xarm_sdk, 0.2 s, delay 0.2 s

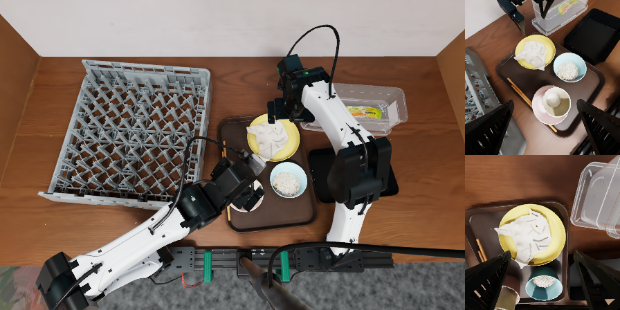R 418 -138 127, 12 0 -99, 2 -100 0, 90. L 208 2 188, 49 -42 -76, -68 -74 -4, 91. Camera 10 45 900, 35 -1 -94, -1 -100 1
right.set_servo_cartesian([417.6, -137.7, 126.7, 179.8, -7.0, 1.0])
right.set_gripper_position(835)
left.set_servo_cartesian([208.3, 2.4, 188.0, -177.3, -40.2, -44.3])
left.set_gripper_position(850)

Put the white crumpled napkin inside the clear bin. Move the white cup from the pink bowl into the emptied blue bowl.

right.set_servo_cartesian([407.4, -128.9, 90.9, 180.1, -3.7, 8.8])
right.set_gripper_position(841)
left.set_servo_cartesian([200.0, -12.8, 155.2, -179.0, -34.3, -50.7])
